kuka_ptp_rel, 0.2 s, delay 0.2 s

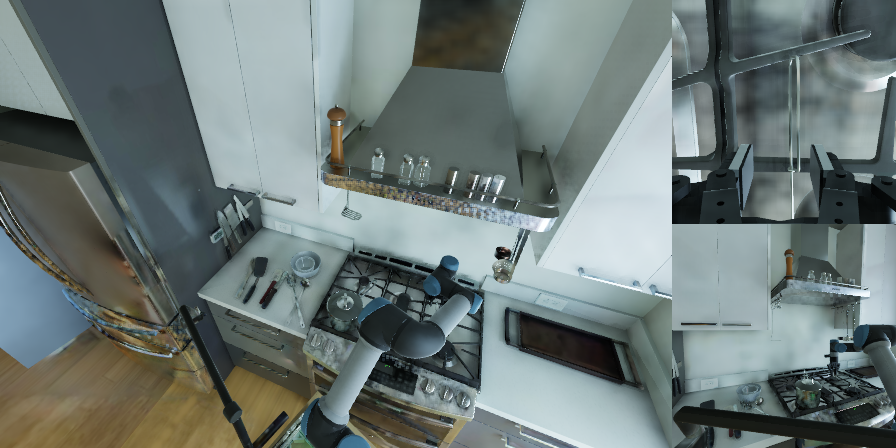R joints -201 -47 65 -107 -90 -21, 753 -153 138, -2 0 -100, 0 -100 0, 35. Camera -266 -50 1365, 72 30 -63, 39 -92 0

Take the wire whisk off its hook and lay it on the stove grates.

PTP_REL {A1 -0.33, A2 -2.17, A3 -0.16, A4 2.33, A5 -0.01, A6 -0.33}
GRIP(34.6)
